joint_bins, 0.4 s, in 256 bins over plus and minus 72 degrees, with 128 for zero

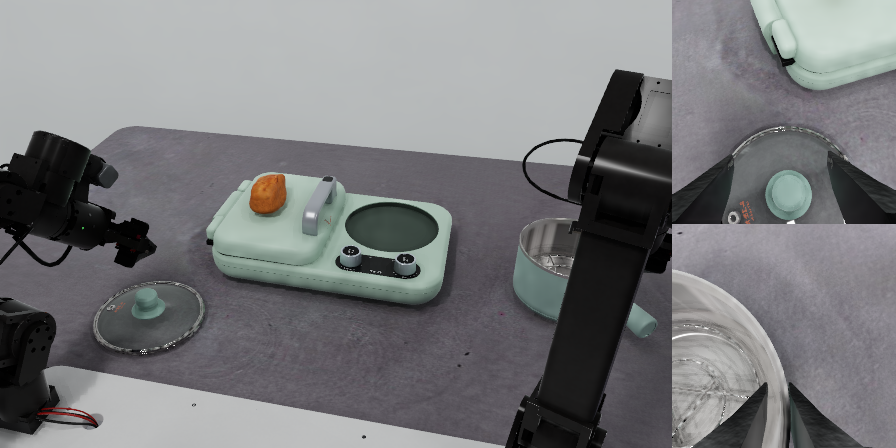R joints -21 96 61 -23 -5 -6, 385 -438 80, 50 -11 -86, -23 -97 -1, 13. L joints -13 27 26 -40 2 3, 206 249 134, 70 -21 -69, -29 -96 -1, 58. Camera -416 -185 615, 82 19 -54, 22 -97 0

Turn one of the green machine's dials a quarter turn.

128 128 128 128 128 128 105 128 128 128 128 128 128 168
